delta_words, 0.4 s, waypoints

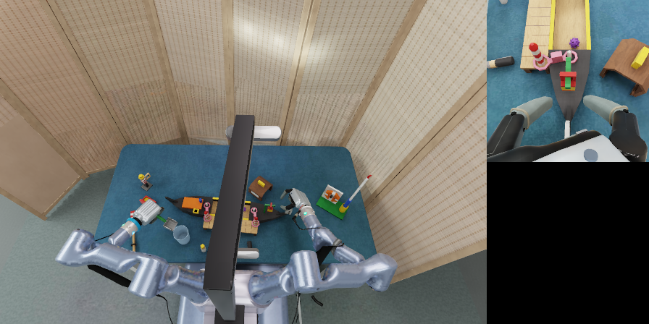R 201 1154 538, -65 75 5, 10 2 99, 33, tips 3 71 132, 5 127 139, -7 87 84, -25 86 81, -44 91 80. L -390 1227 494, 9 98 17, 56 -19 81, 14, tips -1 74 134, 1 113 141, 11 83 87, 29 83 82, 48 89 80. Camera 1333, 1 83 55, 100 -2 0

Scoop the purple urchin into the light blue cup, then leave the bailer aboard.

R up 1 tipaway 0 open 5t500501500i500499500 L right 35 up 16 away 34 cw 2 close 14i500500500
